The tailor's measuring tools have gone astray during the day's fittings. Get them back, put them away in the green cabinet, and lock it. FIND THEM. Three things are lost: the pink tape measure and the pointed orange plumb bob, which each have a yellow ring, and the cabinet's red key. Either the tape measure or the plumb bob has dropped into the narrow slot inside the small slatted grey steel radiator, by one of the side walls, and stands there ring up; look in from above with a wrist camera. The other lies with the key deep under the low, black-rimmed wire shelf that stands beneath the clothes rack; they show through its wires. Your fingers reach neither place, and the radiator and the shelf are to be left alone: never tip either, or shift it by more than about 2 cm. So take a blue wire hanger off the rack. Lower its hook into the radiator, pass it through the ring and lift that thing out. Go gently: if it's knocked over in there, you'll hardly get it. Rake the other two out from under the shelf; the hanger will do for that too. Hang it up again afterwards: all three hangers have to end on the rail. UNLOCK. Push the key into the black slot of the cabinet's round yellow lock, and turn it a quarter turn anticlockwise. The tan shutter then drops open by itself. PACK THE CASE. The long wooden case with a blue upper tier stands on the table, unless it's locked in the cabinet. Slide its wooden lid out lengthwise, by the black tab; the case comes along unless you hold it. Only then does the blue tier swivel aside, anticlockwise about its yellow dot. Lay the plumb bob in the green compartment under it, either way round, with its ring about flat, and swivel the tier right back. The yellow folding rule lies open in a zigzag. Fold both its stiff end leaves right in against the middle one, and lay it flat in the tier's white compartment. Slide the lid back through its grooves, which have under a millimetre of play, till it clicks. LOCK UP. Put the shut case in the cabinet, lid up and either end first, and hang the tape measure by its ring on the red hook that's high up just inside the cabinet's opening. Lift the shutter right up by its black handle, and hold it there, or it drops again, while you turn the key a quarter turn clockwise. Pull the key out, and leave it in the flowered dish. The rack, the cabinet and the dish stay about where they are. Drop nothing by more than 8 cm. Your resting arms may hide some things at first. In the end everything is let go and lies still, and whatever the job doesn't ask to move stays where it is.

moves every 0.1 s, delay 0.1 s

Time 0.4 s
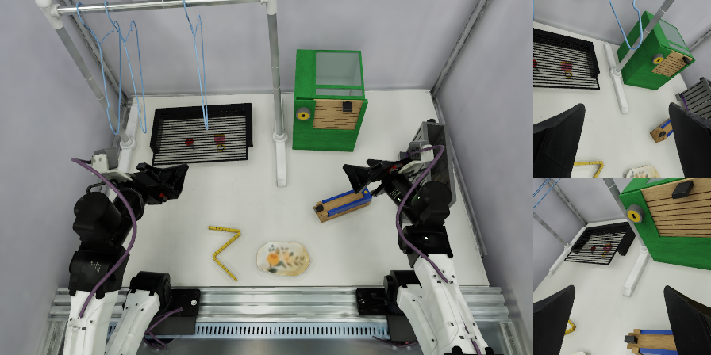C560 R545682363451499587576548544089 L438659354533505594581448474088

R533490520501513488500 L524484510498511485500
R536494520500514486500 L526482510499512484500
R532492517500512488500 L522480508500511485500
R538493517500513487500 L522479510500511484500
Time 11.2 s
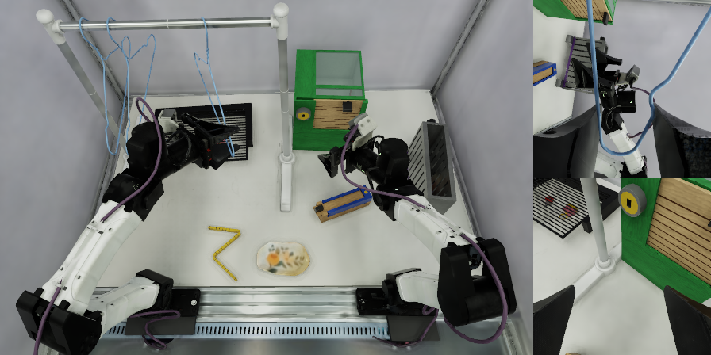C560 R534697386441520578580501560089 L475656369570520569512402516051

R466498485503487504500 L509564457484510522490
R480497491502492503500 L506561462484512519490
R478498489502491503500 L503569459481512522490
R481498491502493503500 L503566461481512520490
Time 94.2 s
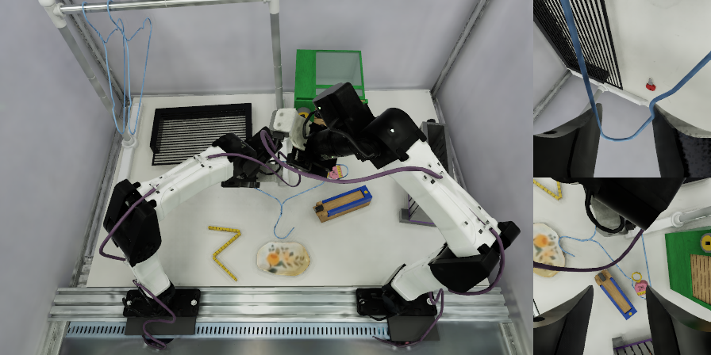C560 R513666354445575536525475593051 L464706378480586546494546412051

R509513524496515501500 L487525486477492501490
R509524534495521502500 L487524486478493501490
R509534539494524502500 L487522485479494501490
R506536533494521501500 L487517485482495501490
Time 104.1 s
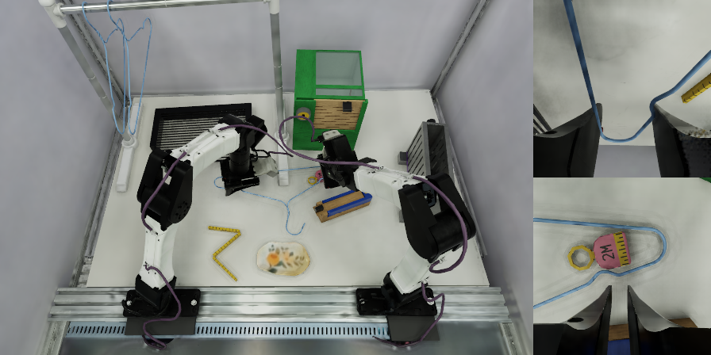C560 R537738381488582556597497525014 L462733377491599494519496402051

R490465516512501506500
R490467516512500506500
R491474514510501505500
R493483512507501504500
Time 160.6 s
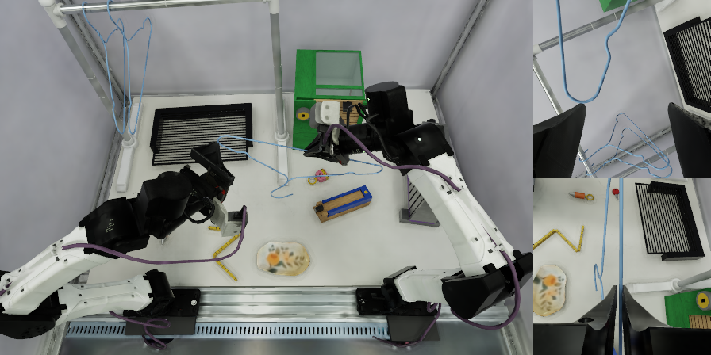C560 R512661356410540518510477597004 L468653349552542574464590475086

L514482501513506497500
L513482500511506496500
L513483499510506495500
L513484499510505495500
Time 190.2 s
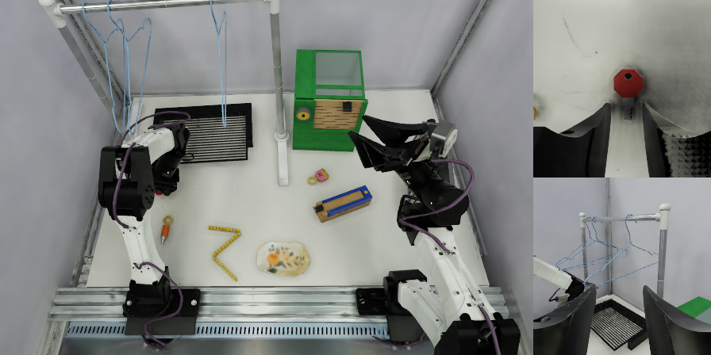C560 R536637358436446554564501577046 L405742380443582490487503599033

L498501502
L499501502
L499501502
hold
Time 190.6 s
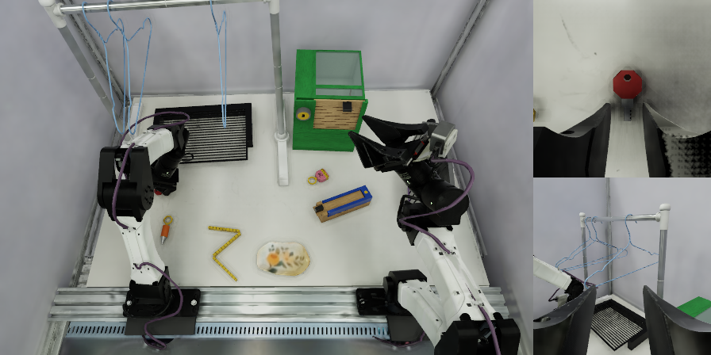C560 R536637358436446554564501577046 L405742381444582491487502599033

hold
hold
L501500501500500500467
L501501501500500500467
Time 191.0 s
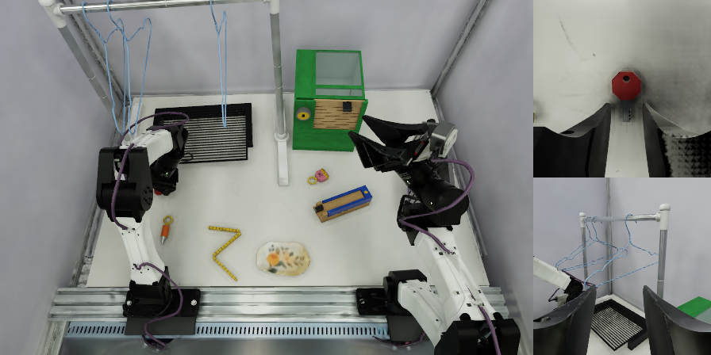C560 R536637358436446554564501577046 L405742381444582492488501599027

L501500498499500500478
L501500497498500500490
L502500497498500500490
L501500497498500500490
L501500497
L501500497
L501500497
L501500497
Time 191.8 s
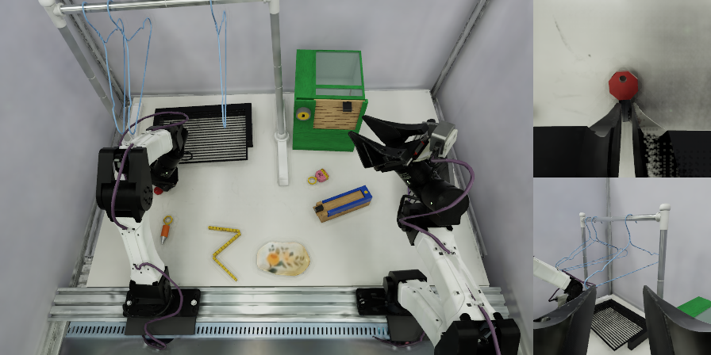C560 R536637358436446554564501577046 L404742382444582493488500599011

L501500498
hold
L502501502
L502501503
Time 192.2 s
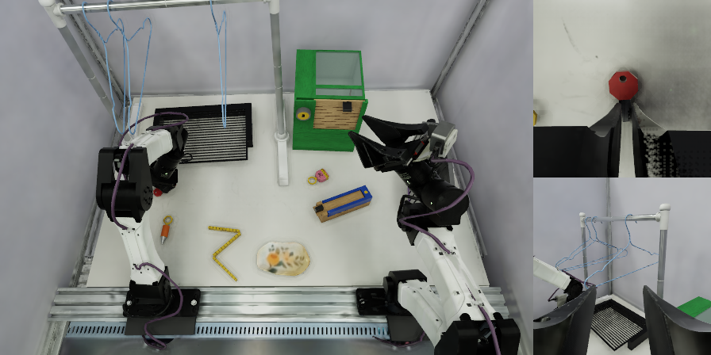C560 R536637358436446554564501577046 L404742380443582491488502599011

L502501503
L501501503
L501500503
L500500503
L501500503
R494512505498499496500 L504486503501502499490
R489524510496497493500 L508471503500504499490
R484536515494495490500 L510457503500506499490
R485533512495495491500 L509461500500506499490
R482538509495494489500 L515461493498510498490
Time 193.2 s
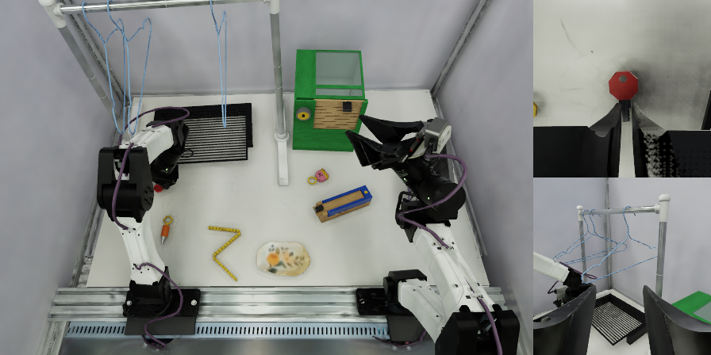C560 R535641361434450556564501577046 L406738382443582493490502599011

R480542507495493487500 L519461487496514497490
R478547508495492486500 L523460487496516497490
R476554510493491485500 L527463487496519496490
R476558508492490485500 L526469485496519496490
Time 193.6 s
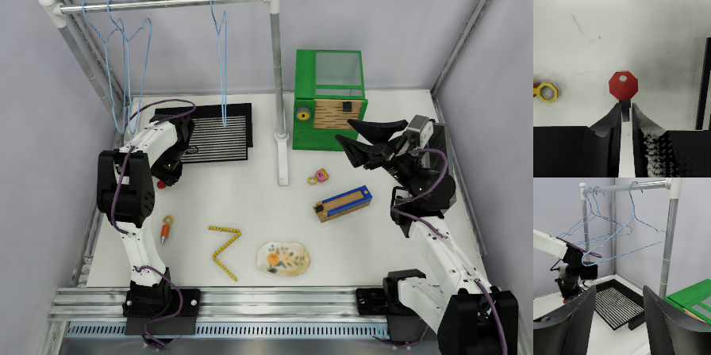C560 R531648364428457555561499579046 L410731381444582495499505600011

R476555504493489486500 L524476484496519496490
R476556501493488486506 L523483483495519496490
R476557498494488486506 L523488481494520497490
R477555495494488486505 L521493479494519497490
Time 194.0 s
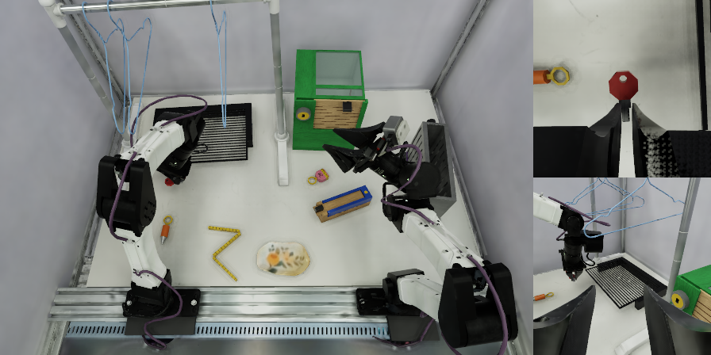C560 R525663368419471551554499584049 L419725379446584503519508598011

R477555491495487486500 L520495478494520497490
R478555489495486486500 L520495480495520497490
R479555488495485487500 L520495484496519496490
R479557485494484488500 L521495487497520496490
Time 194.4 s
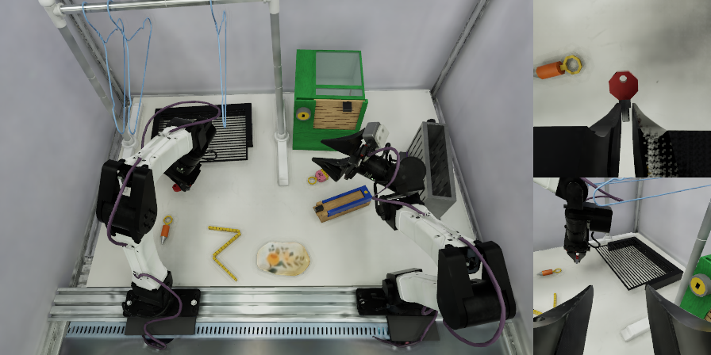C560 R521675368413480545546497589051 L425725374447585506534515593011

R479557481494484488500 L521497487497520495490
R480554478495484489500 L519497487497519495490
R481552476496483489505 L519497488498520495490
R482553475495482490505 L519496489498520495490
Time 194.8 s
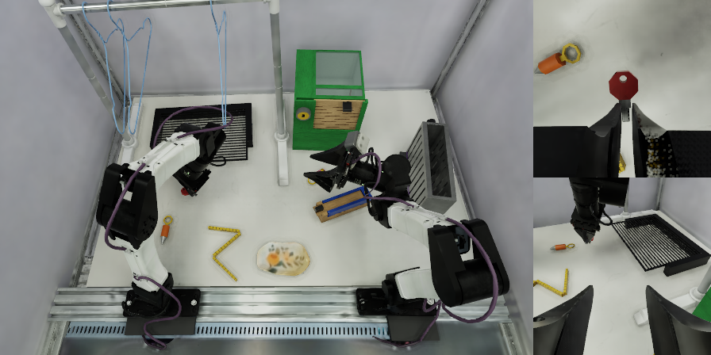C560 R515689366407492535536499593051 L431726371451587510550519584011

R482553474495482490500 L519497489498520495490
R487540477496486493500 L522496489497522494490
R492525480498490495500 L524496488497525493490
R497513484499493497500 L526495489496527493490
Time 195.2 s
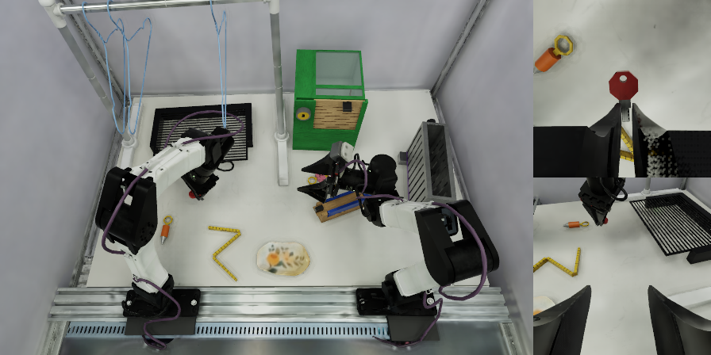C560 R511702363403501524524501597056 L438726368456589515567521571011

R497510485499494498500 L527493490496529492490
R497509485498494498500 L527492492497529492490
R497508486498495499500 L527491493497529491490
R498507487498495499500 L527490494498530491490
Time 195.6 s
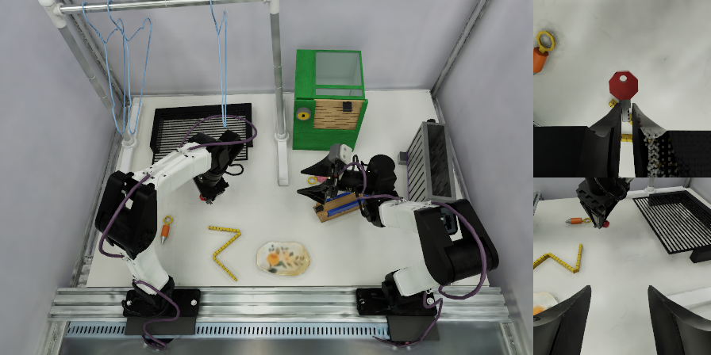C560 R511704362402502522522500598056 L446726365465592520584521551011

R499504491499497499500 L528489495498530490490
R500501496 L528487498498530490490
L528485500499530490490
R500498499 L529483502500531489490
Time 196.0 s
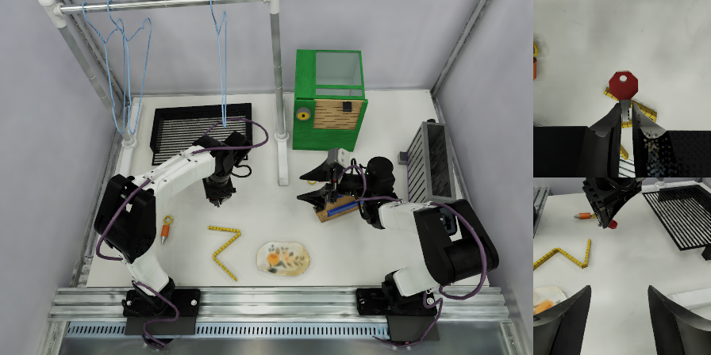C560 R510706359402504518518502598056 L453725363476595521595518526011

R500498500 L531479505502531488490
L533476507503532487490
L533474507504532487490
L532473507504532487490
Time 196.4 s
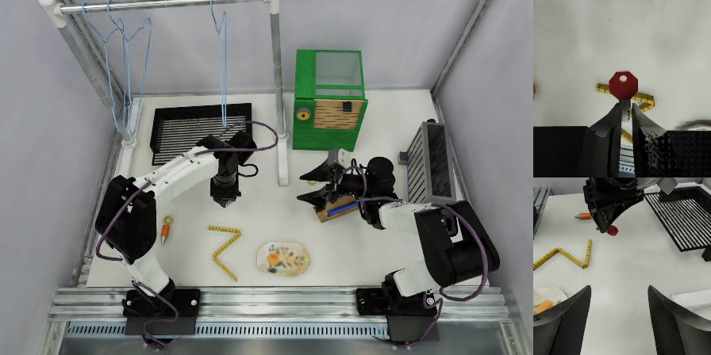C560 R510705359402504518518501598056 L459724362487597521599513499011

L531472507504532488490
L529472507505532488490
L529472507505532488490
L527473505505532488490
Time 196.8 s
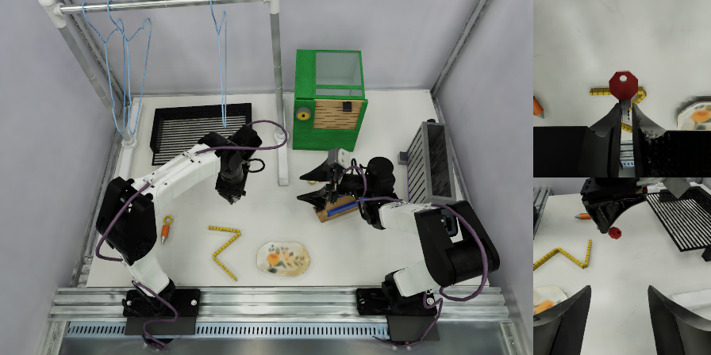C560 R510705359402504518518501598056 L466720363499598521597507475011

L527472505505532488490
L527471505506532488490
L526471505506533488490
L525471504506533488490
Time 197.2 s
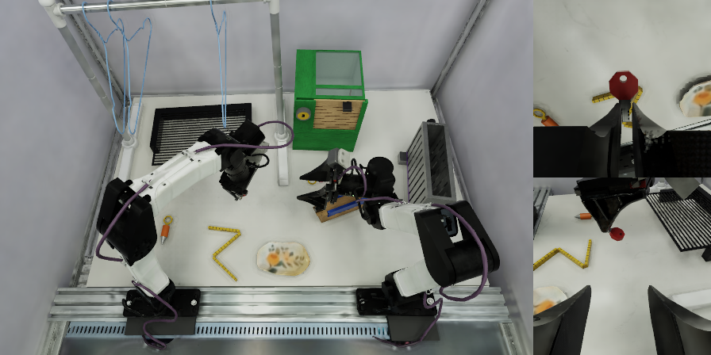C560 R510705359402504518518501598056 L472716364511597519585500448011

L524472503505533488490
L523473502505533488490
L522474500505534489490
L522477500505534489490
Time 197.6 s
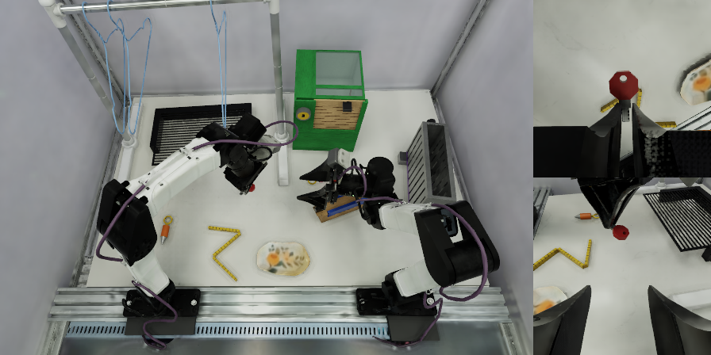C560 R510705359402504518518501598056 L478710365523596517568496427011

L522478499505534489490
L522481499504534489490
L523483499504534489490
L523487499504534489490
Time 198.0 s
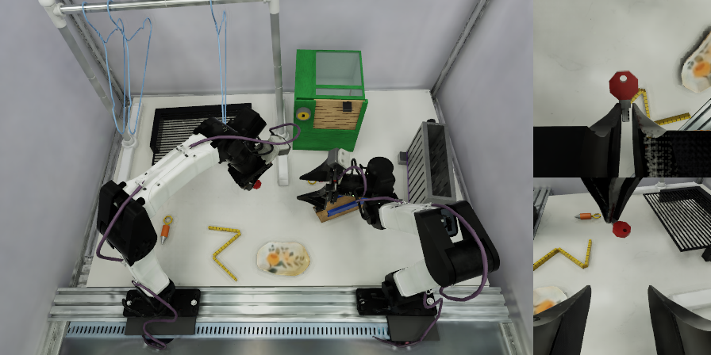C560 R510705359402504518518501598056 L482706364532594512548495413011

L523489498503533489490
L524490498503533488490
L525489498504533487490
L525491497504532487490
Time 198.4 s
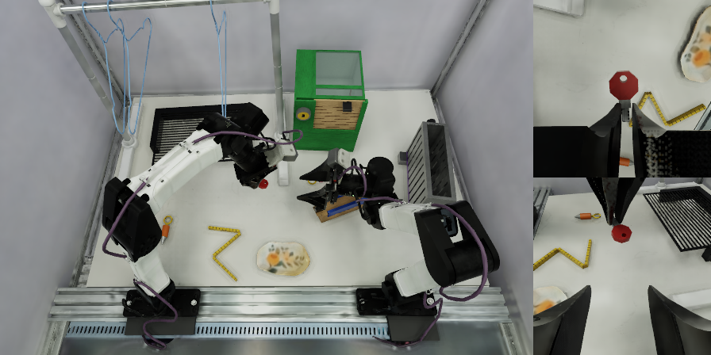C560 R510705359402504518518501598056 L487704364540592502519494402011

L523491496503529487490
L521492497503526488490
L520492497502523488490
L520492496502522488490
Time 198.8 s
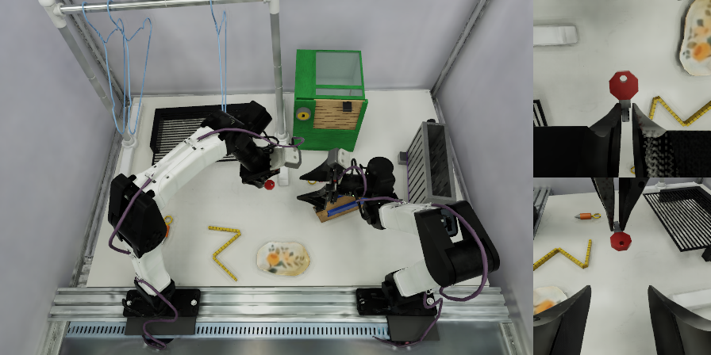C560 R510705359402504518518501598056 L491704363545589494495495400011

L520492496502522487490
L518492496501519488490
L515492497501514490490
L513491497500509491490
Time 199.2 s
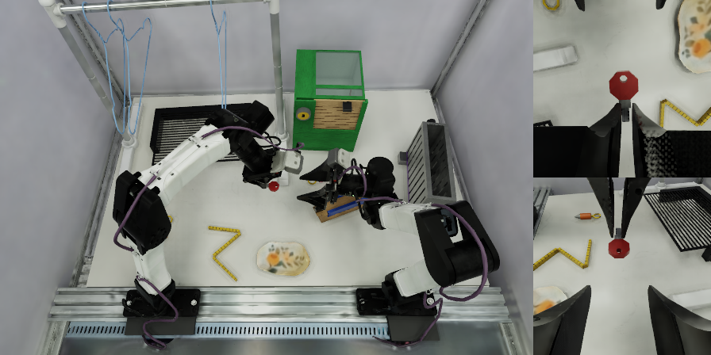C560 R510705359402504518518501598056 L494705362547587487480496402011

L511491497500506492490
L510490497500505492490
L510490498500504492490
L509491499500503493490
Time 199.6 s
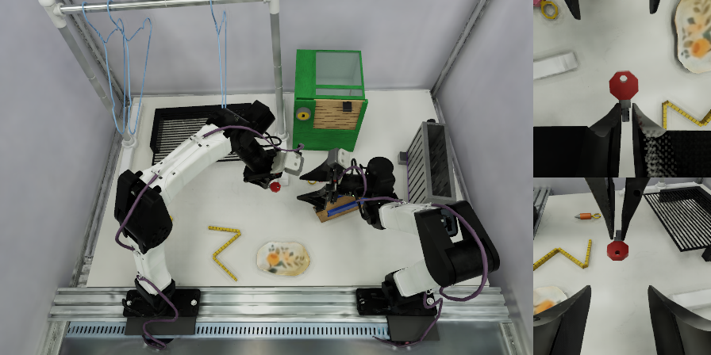C560 R510705359402504518518501598056 L495705362549586484475497403011

L507492500501502495490
L504494501501501496490
L502496502
L501497502
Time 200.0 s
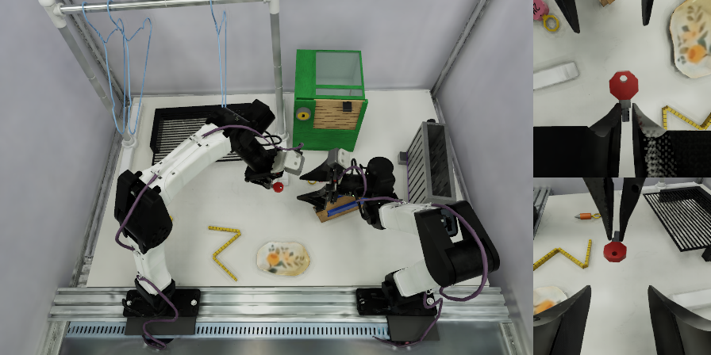C560 R510705359402504518518501598056 L497703361552584482472497404011

L500498502
L499498502
L498498501
L498499501
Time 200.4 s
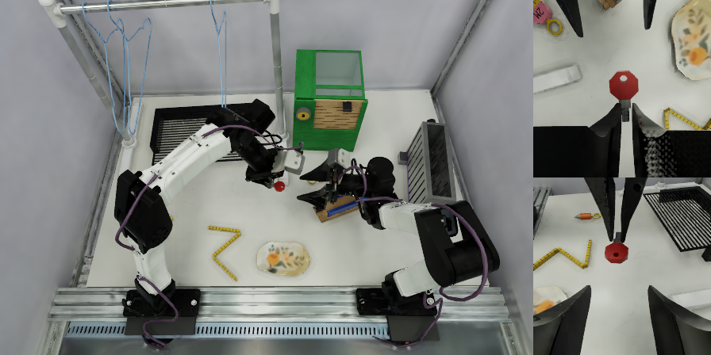C560 R510705359402504518518501598056 L498703361553583482472498404011

L498499500
L498499500
L498499500
L498499500
L498499500
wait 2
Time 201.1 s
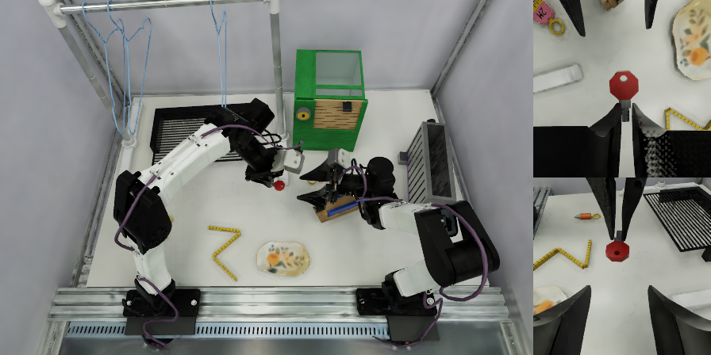C560 R510705359402504518518501598056 L498702362553583483472498404011

L499501499
hold
R490500501500501501500 L499501499
R481501501500502501500
R476502502499503501500
R479503506498505500500 L499501499
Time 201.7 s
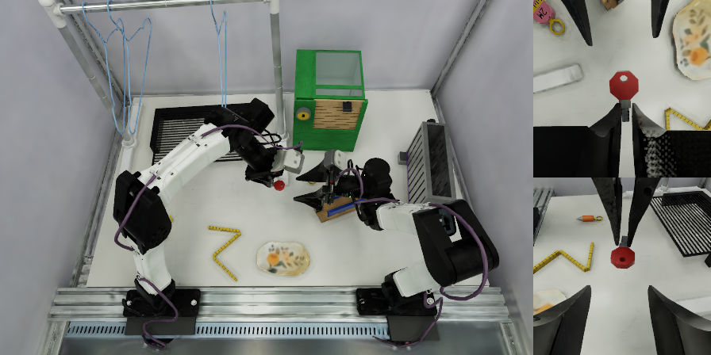C560 R507705357401503516516500599056 L498702362553583483472499404011

R484502510498507500500 L499501499
R488499512499507500500 L499501499
R489499513499506501500 L499502500
R490498513500505501500 L499502499
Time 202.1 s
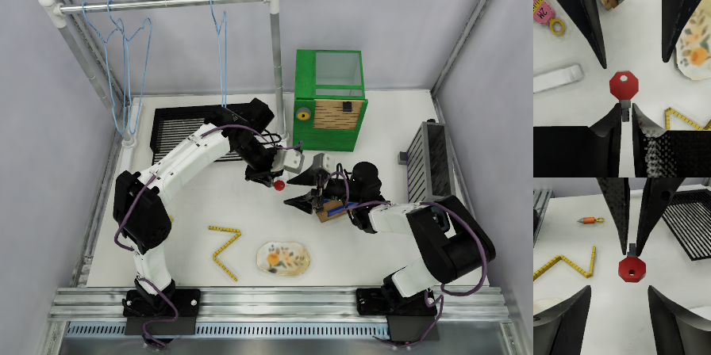C560 R501706356402504518518501598056 L498702362553583483472499404011

R490496513500504501500 L499502499
R489493513501503501500
R490491513502503502500
R493493512501503501494
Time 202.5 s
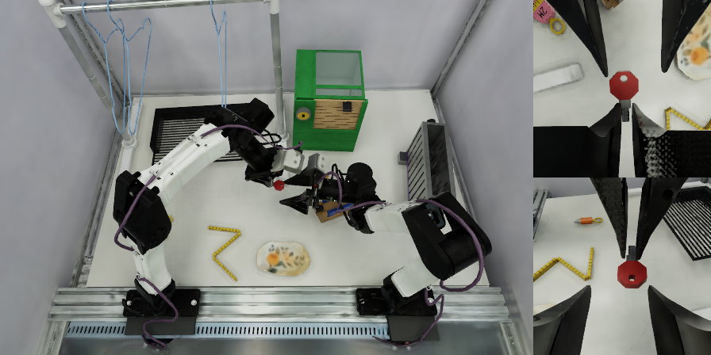C560 R499707357402504519520502598056 L497702362553583483472499404011

R496495511500503501494
R497493510501503501495
R497493510
R497493509
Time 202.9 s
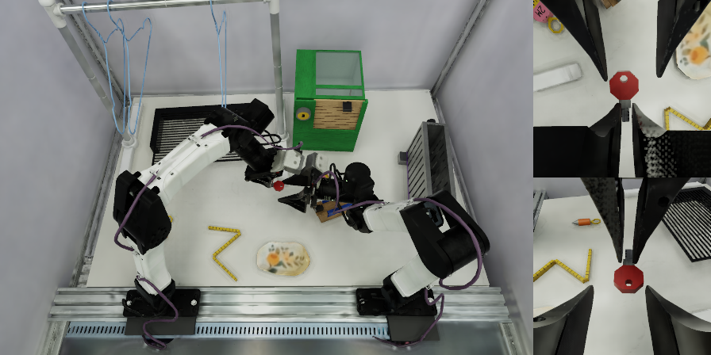C560 R498707358402504521521502598050 L497703361553583483472498404011

R498495508
R499499505
R500501502
hold
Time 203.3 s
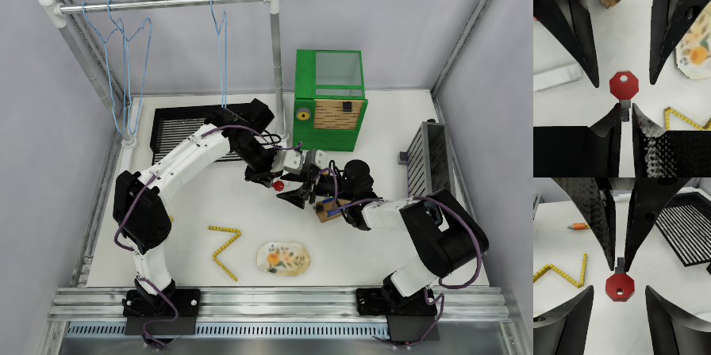C560 R497706360403503522522501597050 L497703361553583483472498404011

hold
hold
R500500499500499500460
R500500499500499500460
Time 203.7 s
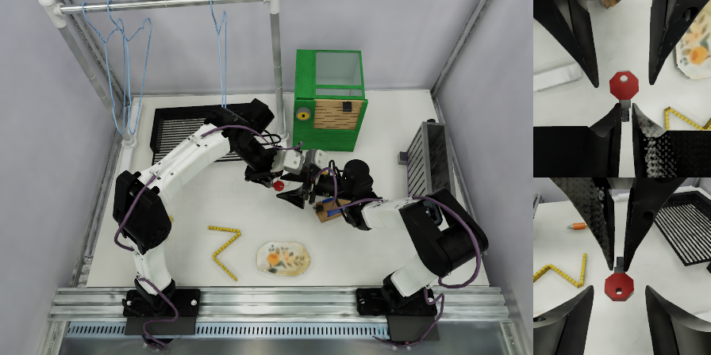C560 R497706360403503522523501597050 L497703361553583483472498404011

R500500499500499500462
R501500500500500500474
R501500500500500500474
R501500500500500500474
